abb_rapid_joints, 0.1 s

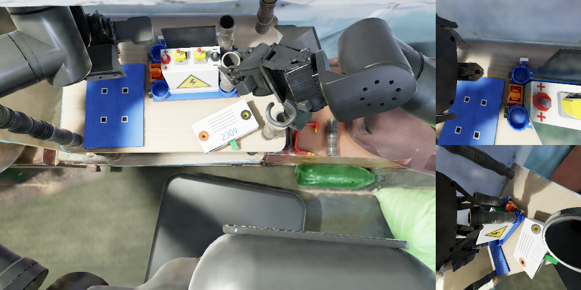R joints -62 -35 63 -115 74 -57 43, 433 38 168, 45 55 -70, -77 64 1, 37. L joints -105 57 -126 -108 34 51 -36, 497 338 59, 26 5 -97, -95 -17 -26, 0. Camera 168 55 730, 16 1 -99, 5 -100 0
T_ROB_R: MoveAbsJ [-62.4,-34.6,62.5,-115.4,74.1,-57.0,42.5], vmax, fine, tool0;
T_ROB_R: g_MoveTo 37.2;
T_ROB_L: MoveAbsJ [-105.3,57.0,-125.9,-108.0,33.8,51.3,-36.0], vmax, fine, tool0;
T_ROB_L: g_MoveTo 0.0;

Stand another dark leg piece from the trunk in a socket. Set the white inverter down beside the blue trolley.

T_ROB_R: MoveAbsJ [-61.4,-34.9,62.8,-115.7,75.6,-56.5,41.6], vmax, fine, tool0;
T_ROB_R: g_MoveTo 25.7;
